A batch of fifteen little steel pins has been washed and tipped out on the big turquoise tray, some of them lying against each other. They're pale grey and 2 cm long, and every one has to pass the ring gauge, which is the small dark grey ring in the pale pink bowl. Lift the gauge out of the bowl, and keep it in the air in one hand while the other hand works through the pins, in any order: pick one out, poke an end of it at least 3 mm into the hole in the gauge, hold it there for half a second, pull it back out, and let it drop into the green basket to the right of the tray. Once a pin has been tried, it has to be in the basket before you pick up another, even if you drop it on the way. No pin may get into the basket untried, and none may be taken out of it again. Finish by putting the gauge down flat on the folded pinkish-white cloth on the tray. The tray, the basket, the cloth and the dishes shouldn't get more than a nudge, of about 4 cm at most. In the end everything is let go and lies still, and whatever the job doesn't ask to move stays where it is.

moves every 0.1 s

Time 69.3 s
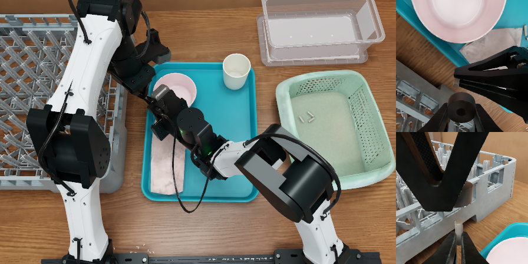C569 R464690347429517568569500572004 L463680346511599488571483432021

hold
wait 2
R502499500503499496496
R504497500505499492496
R504493499508498491496
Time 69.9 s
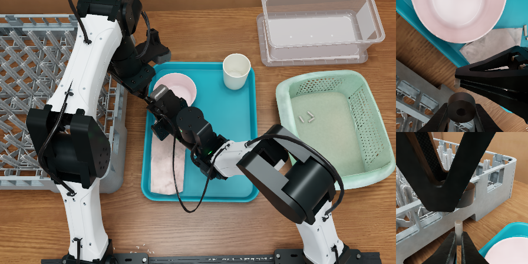C569 R465689346429519568569496573004 L463680346511599488571483432021

R503489500509498492496
R503492500507499494496
R503496500504499496496
R503497500503500498496
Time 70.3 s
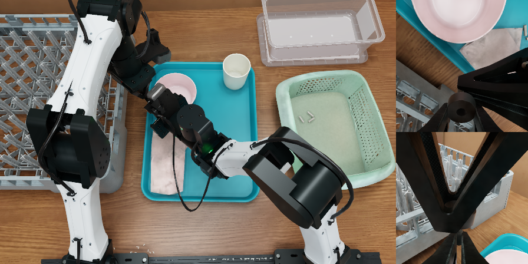C569 R465685346429517568567489573004 L463680346511599488571483432021

R503497500
R502496500
R500495499502500500496
R500496500
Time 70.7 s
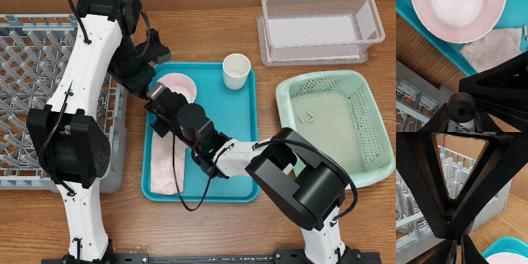C569 R465684346429517568567488573004 L463680346511599488571483432021

hold
hold
hold
hold
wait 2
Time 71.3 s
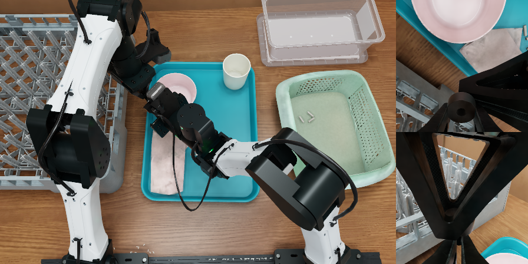C569 R465684346429517568567487573004 L463680346511599488571483432021

hold
hold
hold
hold
R500504499499500499496
